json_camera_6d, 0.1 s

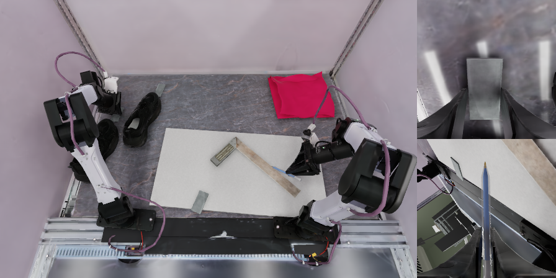R 277 108 777, -75 30 59, 63 59 51, 9. L -418 -122 1040, 10 1 100, 99 12 -10, 37. Camera 851, -3 -50 -87
{"right": {"position": [0.277, 0.108, 0.777], "rotation": [0.190, -0.750, 0.634, 0.632, 0.587, 0.505], "gripper": 0.009}, "left": {"position": [-0.418, -0.122, 1.040], "rotation": [0.123, -0.992, -0.003, 0.988, 0.123, -0.099], "gripper": 0.037}}

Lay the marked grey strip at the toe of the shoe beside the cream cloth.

{"right": {"position": [0.277, 0.108, 0.777], "rotation": [0.190, -0.749, 0.635, 0.631, 0.589, 0.505], "gripper": 0.000}, "left": {"position": [-0.420, -0.127, 1.037], "rotation": [0.122, -0.992, -0.019, 0.988, 0.123, -0.092], "gripper": 0.023}}
